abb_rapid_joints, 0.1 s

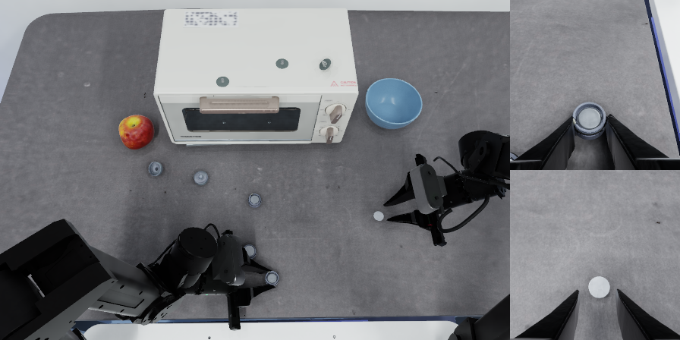R joints -11 104 55 -50 -41 -105, 276 -245 32, 0 67 -75, 100 0 -1, 30. L joints -47 101 17 45 31 24, 155 3 10, 7 -85 -53, -100 -8 0, 26. Camera 5 23 779, 44 0 -90, -2 -100 -1
T_ROB_R: MoveAbsJ [-11.1,104.0,55.1,-50.0,-40.7,-105.2], vmax, fine, tool0;
T_ROB_R: g_MoveTo 29.6;
T_ROB_L: MoveAbsJ [-47.2,100.7,16.8,45.4,30.9,24.2], vmax, fine, tool0;
T_ROB_L: g_MoveTo 25.9;

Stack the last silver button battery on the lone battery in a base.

T_ROB_R: MoveAbsJ [-11.1,104.1,55.1,-50.3,-40.5,-105.4], vmax, fine, tool0;
T_ROB_R: g_MoveTo 30.7;
T_ROB_L: g_MoveTo 20.9;
